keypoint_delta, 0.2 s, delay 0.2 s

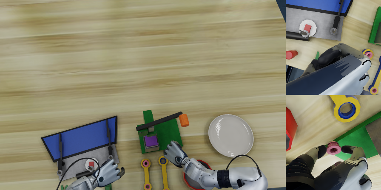R 105 975 199, 17 90 39, -86 -6 51, 24, tips 12 76 135, 13 113 134, -1 78 86, -15 79 84, -29 84 78. L -134 895 114, -6 96 28, 91 -6 42, 59, tips -10 63 136, -14 138 132, 4 82 83, 18 84 81, 32 88 73. Camera 1030, -2 90 43, 100 2 0

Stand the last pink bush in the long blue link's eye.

R480502480464503510504506482t500500500i500500500 L500500500505500502496501498t500501500i500499500
